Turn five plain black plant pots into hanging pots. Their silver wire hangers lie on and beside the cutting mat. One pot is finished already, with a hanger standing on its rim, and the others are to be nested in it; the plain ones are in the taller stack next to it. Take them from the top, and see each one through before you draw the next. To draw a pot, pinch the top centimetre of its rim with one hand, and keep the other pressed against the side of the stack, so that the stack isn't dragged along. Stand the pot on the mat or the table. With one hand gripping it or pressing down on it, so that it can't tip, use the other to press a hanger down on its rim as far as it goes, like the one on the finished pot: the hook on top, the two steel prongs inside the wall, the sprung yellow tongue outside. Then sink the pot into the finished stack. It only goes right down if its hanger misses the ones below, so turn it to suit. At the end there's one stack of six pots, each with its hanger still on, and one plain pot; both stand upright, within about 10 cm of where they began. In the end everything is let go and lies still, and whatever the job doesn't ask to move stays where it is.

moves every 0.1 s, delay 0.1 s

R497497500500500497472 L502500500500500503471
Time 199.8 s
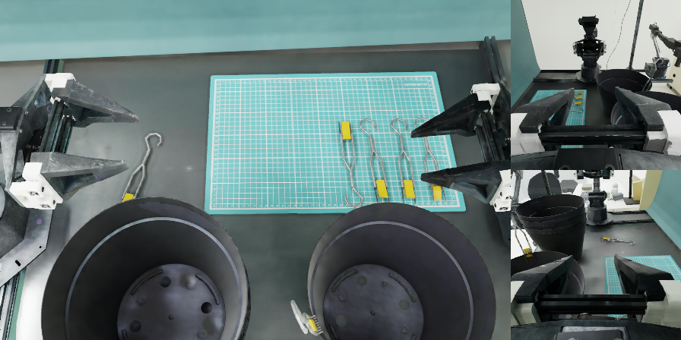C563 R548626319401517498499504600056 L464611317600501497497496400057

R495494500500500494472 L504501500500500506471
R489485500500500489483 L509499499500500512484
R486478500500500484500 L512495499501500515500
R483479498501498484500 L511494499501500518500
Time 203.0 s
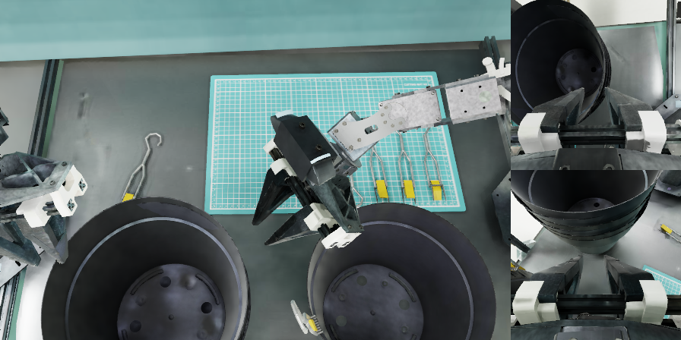C563 R500643301432562461454504588029 L441627288522587455403523497029

R491488497500499503500 L495496493505512501500
R492489497500499503500 L495496493504512501500
R491489497499499503500 L495496494505512501500
R492489496499499503500 L495496494504511501500
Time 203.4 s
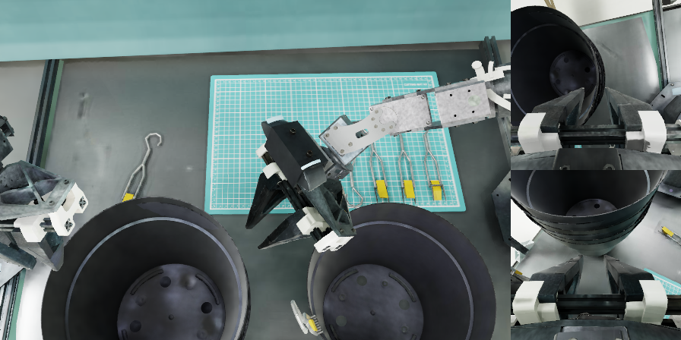C563 R498644301433563461453504588029 L440628287514590459402520510029

R493488497499499503500 L496495494502509500500
R494487497499499504500 L498495495501506500500
R495485497499499504500 L499494496500504499500
R496485499499500504500 L498494496500503499500
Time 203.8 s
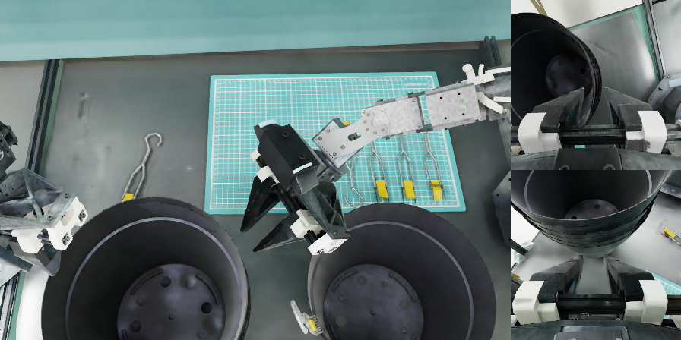C563 R497645300433563460452504588029 L439628286508592462403517520029

R497485499499500503500 L498494497
R497485499500500503500 L499494497
R497485499500500503500 L499495498
R498488499 L499497498
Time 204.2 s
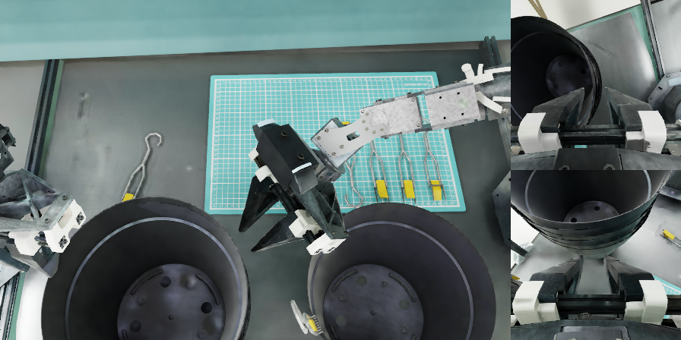C563 R496644300433563460452504588029 L439627286508592462404517521029

R500490499 L499498498
R500491500
R500494500
R500497500
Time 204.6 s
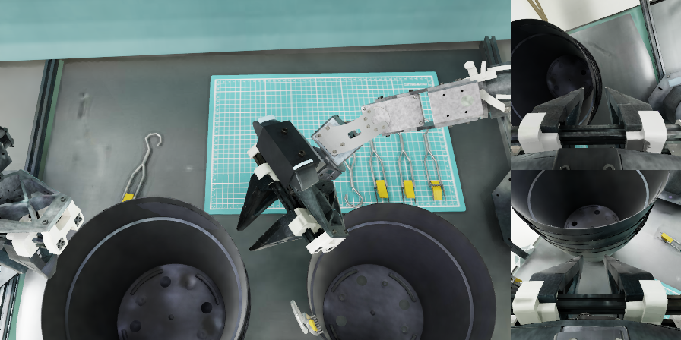C563 R496642300432561460452503588029 L439627285508592462404517522029

hold
hold
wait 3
L502504500
L503509500500500498500
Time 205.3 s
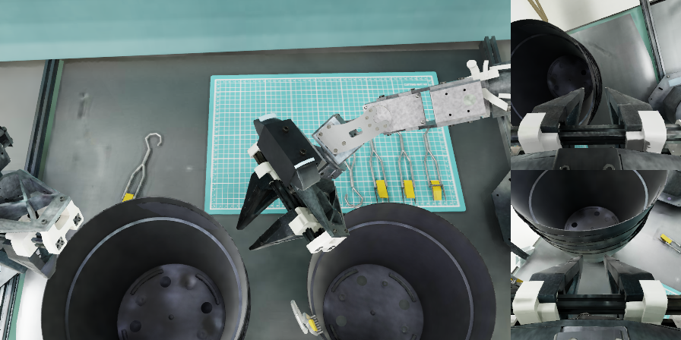C563 R496641299432561460452503588029 L439627285508592462404518522029

L504515500
R499500500 L503521501501500499500
R497499498 L502517501
R495500496 L500512501
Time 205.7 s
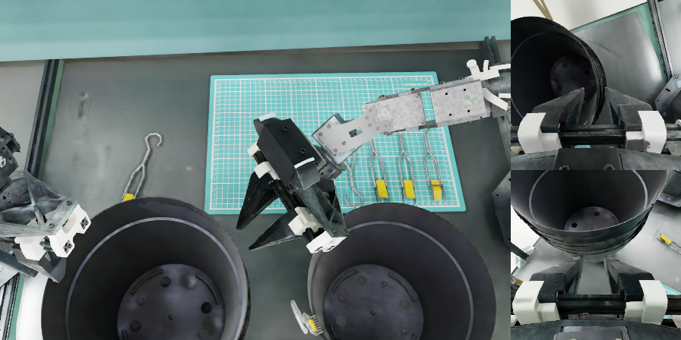C563 R496641299431561460452503588029 L441630285512591461405521522029

R492499494500499500500 L499509502
R490501493 L498508502
R491504493 L498507502
R491505493 L499507502
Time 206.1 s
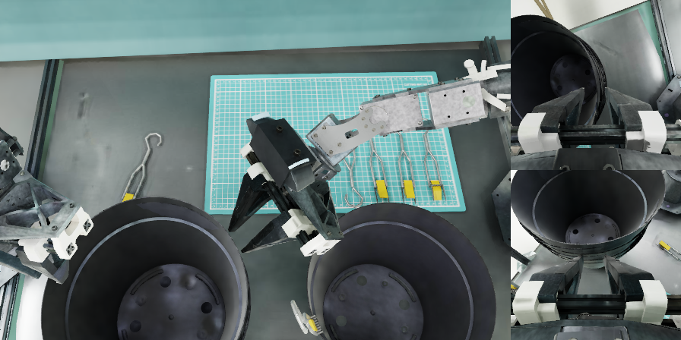C563 R493638297431560460451503587029 L441631285512591461405522522029

R494506495 L499507502
R496507498 L499505501
R498507499 L500503500
R499507499 L500503501
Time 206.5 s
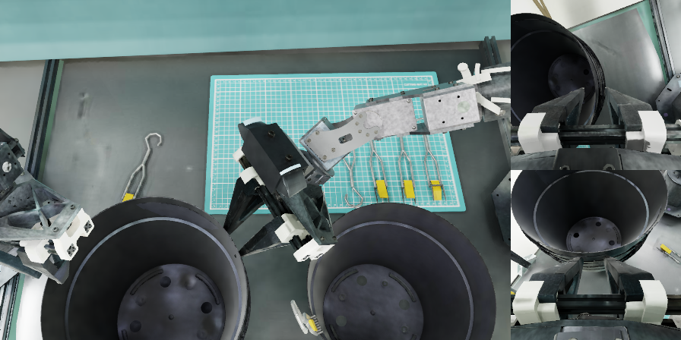C563 R491638296431560460451502587029 L440632285511592462405521522029

R499508500 L500501500500500500471
R499508500 L500500500500500500471
R499506500 L500500500500500500485
R499504500
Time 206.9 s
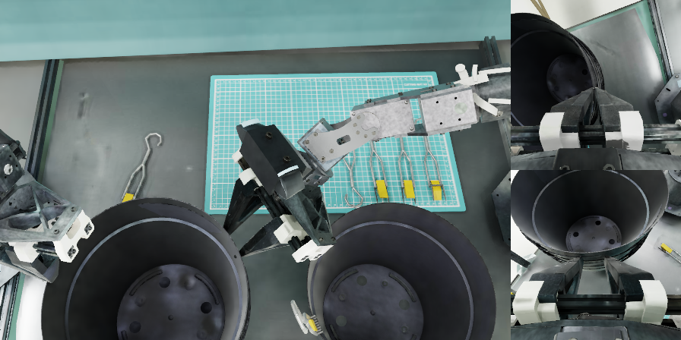C563 R491639296431560460451503587029 L440633285510592462405520523001

R500504499
R500503499
R500503499 L501495501
R499503499 L501492501
R500504499 L501479501
R500504499 L502468500
R500504499 L501459500
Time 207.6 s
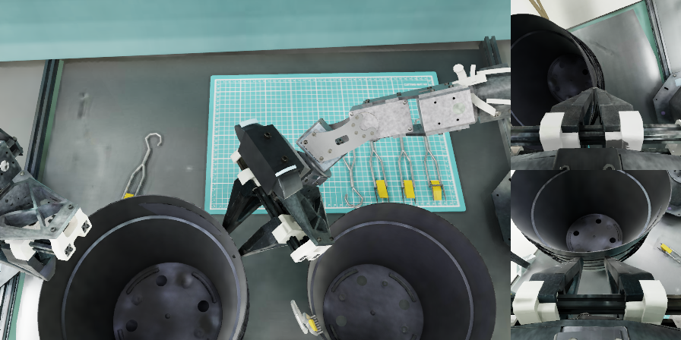C563 R491639296431560460451503587029 L440631285510592462405519523001

R500504499 L501455500
R500503499 L500460500
R500503499 L500460500
R500504499 L500457500
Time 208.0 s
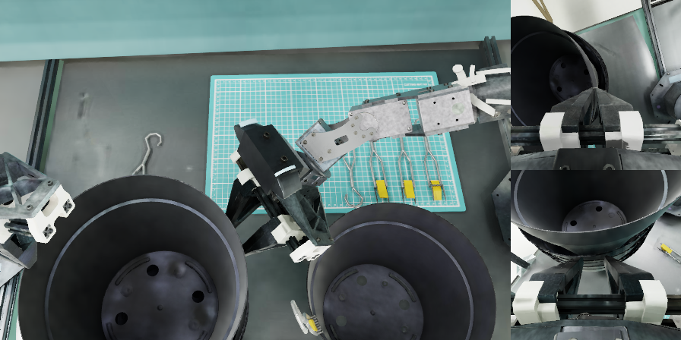C563 R491639296431560460451503587029 L440616285510592462405520523001

R500503499 L500454500
R500503499 L499467500
R500504498 L499470499
R500503498 L499471499
